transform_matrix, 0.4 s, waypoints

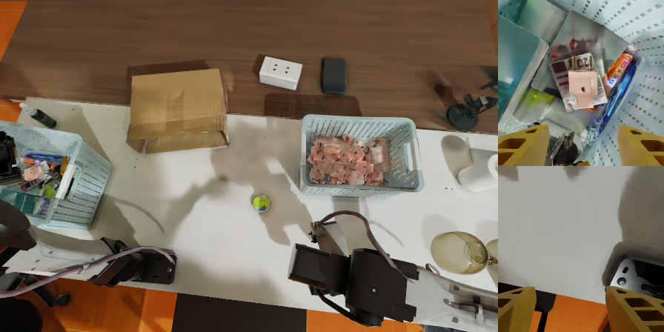R 29 -148 98, -1 -1 -100, 27 -96 1, 49. L 211 621 119, 3 29 -96, 90 41 15, 46. Camera 53 0 719, 31 6 -95, 8 -100 -4
right matrix: 0.964 0.267 -0.007 0.029 0.267 -0.964 -0.011 -0.148 -0.010 0.009 -1.000 0.098; gripper: 0.049
left matrix: -0.432 0.901 0.027 0.211 0.867 0.407 0.286 0.621 0.247 0.147 -0.958 0.119; gripper: 0.046

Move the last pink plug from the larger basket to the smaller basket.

right matrix: 0.964 0.267 -0.007 0.029 0.267 -0.964 -0.010 -0.148 -0.010 0.008 -1.000 0.098; gripper: 0.050
left matrix: -0.433 0.901 -0.001 0.213 0.862 0.415 0.291 0.639 0.263 0.125 -0.957 0.062; gripper: 0.047
